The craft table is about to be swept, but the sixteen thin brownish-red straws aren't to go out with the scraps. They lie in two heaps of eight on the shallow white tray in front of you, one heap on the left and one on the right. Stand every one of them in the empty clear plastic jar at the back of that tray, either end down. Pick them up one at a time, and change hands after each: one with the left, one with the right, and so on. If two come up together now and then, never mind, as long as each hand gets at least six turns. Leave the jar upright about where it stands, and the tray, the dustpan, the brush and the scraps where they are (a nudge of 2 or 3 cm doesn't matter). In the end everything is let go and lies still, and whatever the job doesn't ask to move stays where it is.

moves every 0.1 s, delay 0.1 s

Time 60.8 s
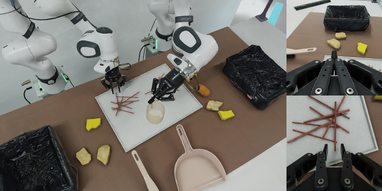C559 R464733397508594467403500476033e367606450 L507682351428545447441500580000e539610496

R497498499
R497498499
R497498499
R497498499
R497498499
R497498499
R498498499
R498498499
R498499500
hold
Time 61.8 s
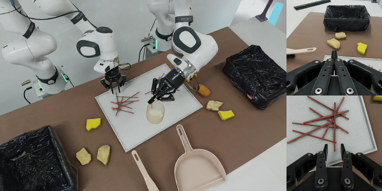C559 R464732396508594467403500477033e367606451 L507682351428545447441500581000e539610496

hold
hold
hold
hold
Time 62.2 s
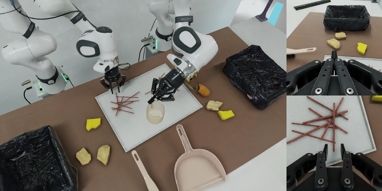C559 R463732396508594466403499476033e367606451 L507682351428545447441500581000e539610496

hold
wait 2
L500501506503500496520
L500503511506500491520
L501509523511500482518
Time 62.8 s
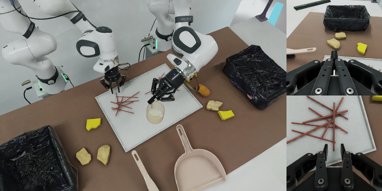C559 R463732396508594466403499476033e366606451 L507683352428546448441500581008e539610496

L501511533515500476506
L500511542516500472500
L499513548517500471500
L501519552517500470500
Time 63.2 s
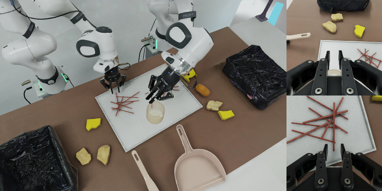C559 R463732396508594466403499476033e366606451 L506688358440569458444501583020e538609499

L503523553517500470500
L504527552516500470500
L504530552517500471500
L504532551517501472500
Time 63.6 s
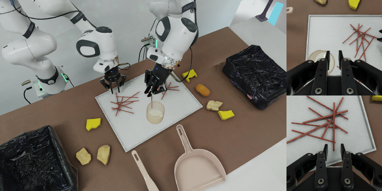C559 R463732396508594466403499476033e366606451 L505697372467591476447503585020e536608503

L505534550517501472500
L506537547516501472500
L507541544516501473500
L506550539515501475500
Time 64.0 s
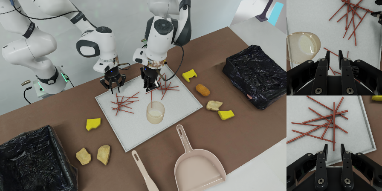C559 R463732397508594466403500477033e366606451 L505706385489599493450501587020e535608503

L507557534514500476500
L507559527510500481500
L507558521506499486500
L508546514502499490500
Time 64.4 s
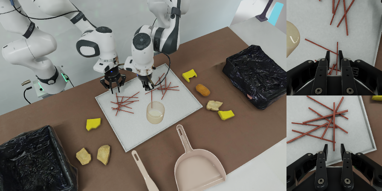C559 R463732397508594467403500477033e366606451 L505722396508599508452497588020e532610497

L509534508499499493500
L508518504498499494500
L507507502497499495500
L507501500497499495500
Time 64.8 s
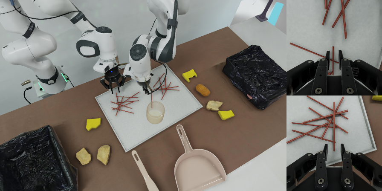C559 R463732397508594467403500477033e366606451 L505733399511599512452495588020e531612492

L506499500496499495500
L507499500496499495500
L506499500496499495500
L505499501497500496500
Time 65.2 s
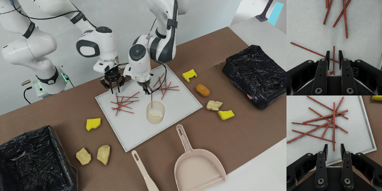C559 R463732397508594467403500477033e366606451 L506734398513599510451497587020e531612492

L504498502
L504497502
L504496502
L503496502
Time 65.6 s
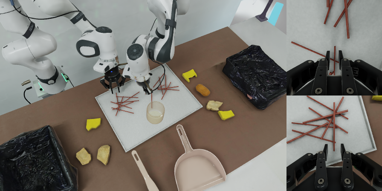C559 R463732397508594467403500477033e366606451 L506734398515598509452499587020e531612493

L502497501
hold
hold
hold
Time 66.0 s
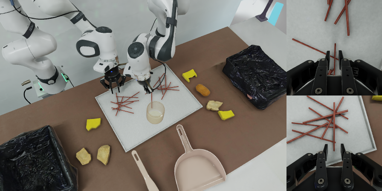C559 R463732397508594467403500477033e366606451 L507733399515598508451500587020e531611494

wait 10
L499506500
L498511501
L498511501
L498513501
L498513500
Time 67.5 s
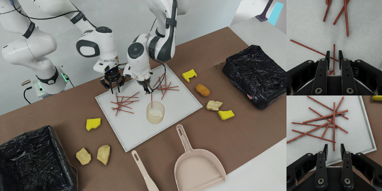C559 R463732397508594467403500476033e366606451 L506734399515598508452500588020e531611494

L499511499
L499510499
L499509499
L499508499
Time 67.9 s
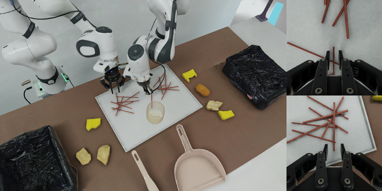C559 R463732397508594467403500476033e366606451 L506737399515598508452500588020e530612492

L499508499
L499507499
L499506499
L500506499
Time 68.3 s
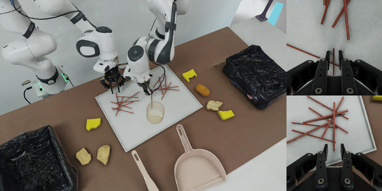C559 R463732397508594467403500476033e366606451 L506738399515598508452500588020e530612492

L500505499
L500505500
L500504500
L500504500
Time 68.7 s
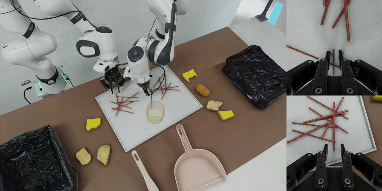C559 R463732397508594467403500476033e366606451 L506739399515598508452500588020e530613491

L500504499
L500503499
L500503499
L500503499
L500503499
L500503499
L500503499
L500503499
L500503499
L500503499500499501480
L500503499500499501480
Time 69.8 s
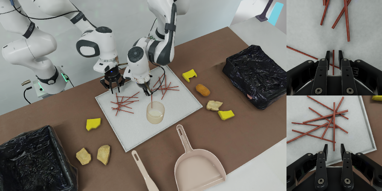C559 R463732397508594467403500476033e366606451 L506740399515598508452500588019e530613491

L500503499500499501482
L500503500
L500502500
L500502500
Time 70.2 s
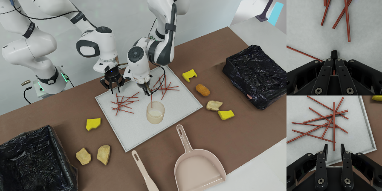C559 R463732397508594467403500476033e366606451 L506740399515599508452500588002e530613491

L500502500
L500502500
L500502500
L500502500
L500502501
L500502501
L500502501
L500502501
L499502501
L499500501
L499498501499500503499
L499494500498500506499
L499489501497500509499
L499485503496500510499
L499481506495501511499
L499481508496502508499
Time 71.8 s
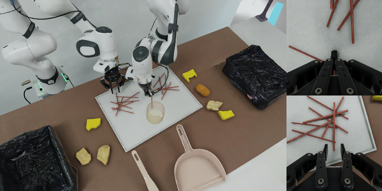C559 R463732397508594467403500476033e366606451 L506739397508600505450499586002e531612492

L498482509497503505499
L498484509498502503499
L496486508499502502499
L496487508499502502499
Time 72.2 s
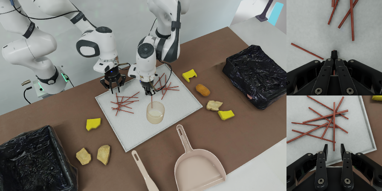C559 R463732397508594467403500476033e366606451 L507738397504600503450500586002e532611494

L496487508500502502499
L497488507
L498490506
L500494505
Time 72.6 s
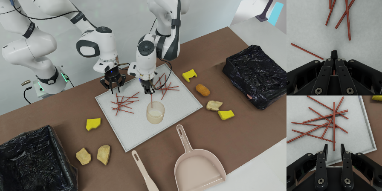C559 R463732397508594467403500476033e367606451 L506736398503600502451500587002e532610496

L501498503
hold
L500502500
L500502499
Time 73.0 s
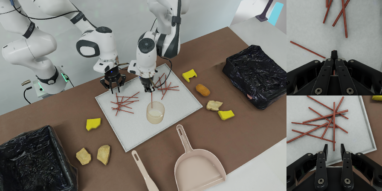C559 R463732397508594467403500476033e367606451 L506734399503600502451500587002e533609498

L499502498
L499502498
L499502498
L499502497
L499502497
L499502497
L499502497
L499502497
L499502497
L499501497
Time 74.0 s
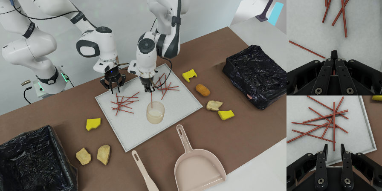C559 R463732397508594467403500476033e367606451 L506735400503600503451499587002e533609498

L499500497
L499499498
hold
hold
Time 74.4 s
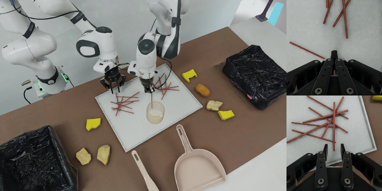C559 R463732397508594467403500476033e367606451 L506735399503600503451499587002e533610498

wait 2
L500495500498500503499
L500491500496500506499
L501480498493500511499
L503470498490500515499
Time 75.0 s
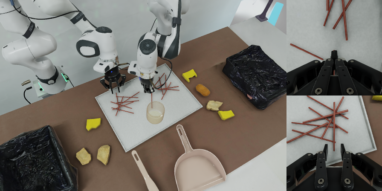C559 R463732397508594467403500476033e367606451 L505734398498600502451498587002e533609498

L508457499486500519499
L512448500484500521499
L517441497482499521499
L520436493482498521499
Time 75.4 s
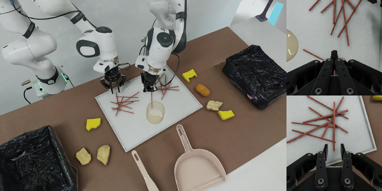C559 R463732397508594467403500476033e367606451 L504723393476597491451496587002e535607504

L522434484483496519499
L522434477485496517499
L521438470486496517499
L518439462487496518499
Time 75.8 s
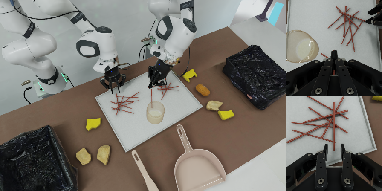C559 R463732397508594467403500476033e367606451 L510702384455585472448500585002e538605513

L515445455487496519499
L512450450487496519499
L505460443487496520499
L499468438487496520499
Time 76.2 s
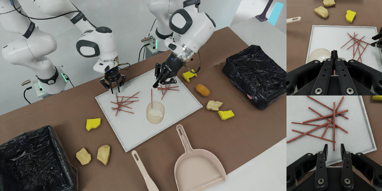C559 R463732397508594467403500476033e367606451 L514684371440568458443500582002e539606511

L489481440489497516499
L482490445492497513499
L480497458495498508499
L479500470496499505499
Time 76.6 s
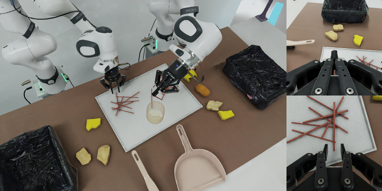C559 R463732397508594467403500476033e367606451 L510679357432554451441499581002e540608502

L486500482498499502499
L494499490
L500499495
L502499497
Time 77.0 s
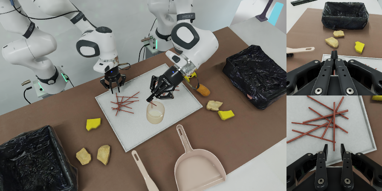C559 R463732397508594467403500476033e367606451 L505679352429551450441498581002e539610497

L502500498
L502500498
L502501498
hold
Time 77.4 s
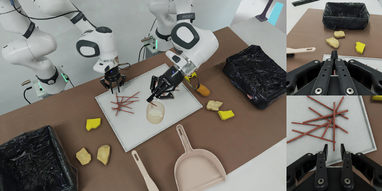C559 R463732397508594467403500476033e367606451 L506678351430551450441498581002e539610497

hold
hold
hold
hold
